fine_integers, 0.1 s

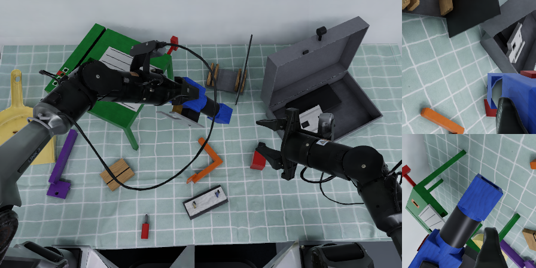R 250 -155 208, 51 58 -63, -75 -5 -66, 54. L 338 10 239, 27 -72 -64, -33 -69 64, 38. Camera 0 2 847, 37 -3 -93, -1 -100 3
25047,-15525,20785,-18043,13536,-865,5396,33835,961,23877,23005,-2670,4993,3800

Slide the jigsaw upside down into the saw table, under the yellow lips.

21022,-16766,22359,-19110,10345,-4387,5362,30761,2621,26756,21808,273,2397,0
